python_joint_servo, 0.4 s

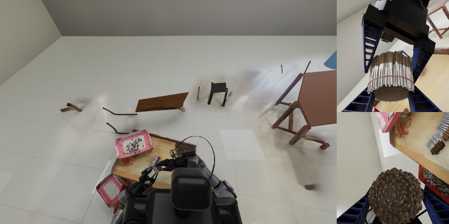R joints -35 -21 34 -106 -76 60 -41, 294 152 217, 3 91 -42, -8 -42 -90, 79. L joints 32 36 -8 -115 157 39 -96, 288 165 210, 74 -67 7, -49 -60 -63, 48. Camera -45 49 1302, 63 3 -77, 3 -100 -1
right.servo_j([-0.604, -0.370, 0.594, -1.843, -1.330, 1.051, -0.707])
right.gripper.move(0.079)
left.servo_j([0.562, 0.636, -0.140, -2.002, 2.732, 0.676, -1.682])
left.gripper.move(0.048)

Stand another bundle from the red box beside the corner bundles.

right.servo_j([-0.608, -0.369, 0.595, -1.840, -1.329, 1.052, -0.708])
right.gripper.move(0.024)
left.servo_j([0.563, 0.636, -0.139, -2.002, 2.732, 0.677, -1.682])
left.gripper.move(0.004)
